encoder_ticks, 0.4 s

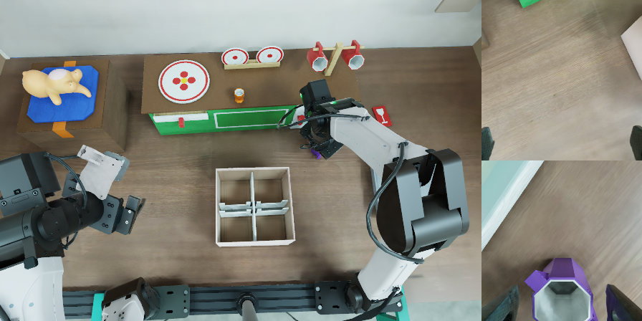R joints 13 112 76 -44 17 64, 390 -209 56, 20 -24 -95, -79 -61 -1, 54. L joints 18 57 62 -72 20 39, 213 263 229, 45 -19 -87, -39 -92 0, 92. Camera 68 28 791, 35 -1 -94, -3 -100 0
2191,3325,2909,1545,2236,2772,54,2255,2698,2750,1229,2273,2487,92

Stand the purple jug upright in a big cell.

2191,3326,2903,1549,2228,2763,39,2255,2698,2750,1229,2273,2487,92
